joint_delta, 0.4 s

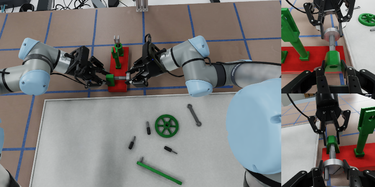R joints 98 -52 104 -150 -34 -72, 571 63 69, -3 83 -56, 99 -5 -14, 46. L joints -80 -118 -109 -55 44 109, 575 147 59, -3 -74 -67, -100 5 0, 38. Camera 176 -4 792, 41 2 -91, -2 -100 -4

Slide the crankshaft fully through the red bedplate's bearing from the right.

R505503496493499509460 L500500500500500500462
